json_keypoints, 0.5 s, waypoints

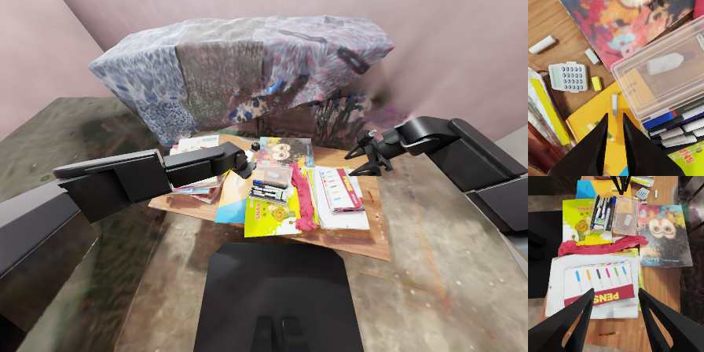R 497 -239 168, 3 58 -81, 100 -6 0, 63. L 546 120 42, 16 -14 -98, -63 -78 1, 21. Base. Camera 217 23 572, 51 4 -86, 2 -100 -4
{"right": {"points": [493.1, -308.3, 265.2, 455.8, -236.2, 167.5, 538.6, -241.0, 167.6]}, "left": {"points": [526.2, 136.4, 159.0, 532.8, 103.8, 41.8, 558.7, 136.0, 41.6]}, "base": [0.0, 0.0, 0.000]}

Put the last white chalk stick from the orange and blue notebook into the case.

{"right": {"points": [493.0, -308.2, 265.1, 455.9, -236.1, 167.4, 538.5, -240.9, 167.6]}, "left": {"points": [530.7, 141.0, 154.8, 538.2, 108.6, 37.5, 564.0, 142.1, 37.6]}}
